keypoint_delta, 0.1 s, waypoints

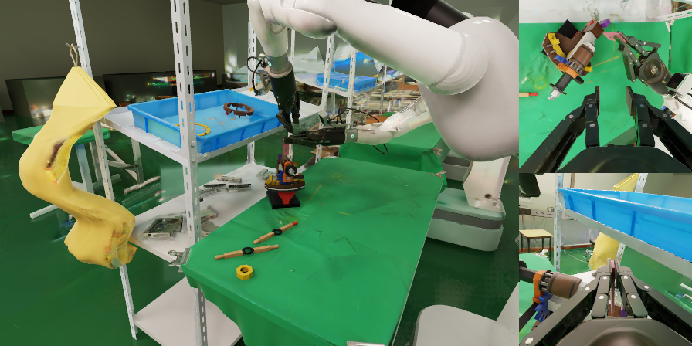R 107 306 1167, -96 0 -26, -26 -25 94, 4. L 115 223 1049, 24 80 55, 51 -59 63, 35. Camera 551, 0 35 94, 100 0 0

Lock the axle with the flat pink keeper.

R493516494494483521499491514 L501501500502497503497502497
